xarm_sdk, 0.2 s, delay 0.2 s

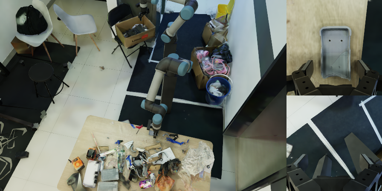R 328 -244 344, -3 3 -100, -67 -75 0, 85. L 127 969 24, 0 0 -100, -13 -99 0, 72. Camera 169 1807 1887, 5 -55 -83, -100 -8 0
right.set_servo_cartesian([327.6, -243.7, 344.3, -179.7, 2.5, -41.7])
right.set_gripper_position(850)
left.set_servo_cartesian([127.3, 969.3, 23.7, 179.8, -0.1, -7.4])
left.set_gripper_position(718)

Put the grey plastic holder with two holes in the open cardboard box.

right.set_servo_cartesian([327.5, -243.6, 344.2, -179.7, 2.5, -41.7])
left.set_servo_cartesian([127.1, 968.9, 21.3, 179.8, -0.1, -7.4])
left.set_gripper_position(319)
